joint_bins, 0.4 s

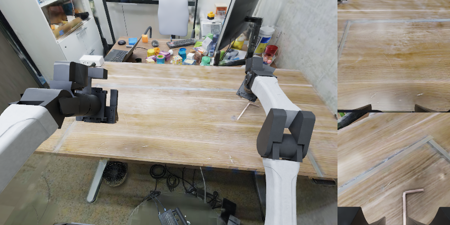R joints -3 146 138 -39 19 25, 623 -313 70, 63 -34 -70, -54 -84 -7, 36. L joints -1 73 70 -42 1 0, 335 244 202, 71 -2 -70, -2 -100 1, 73. Camera -21 -6 624, 69 7 -72, 9 -100 -1

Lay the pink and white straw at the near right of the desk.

128 128 129 127 128 128 128 128 128 128 128 128 128 252
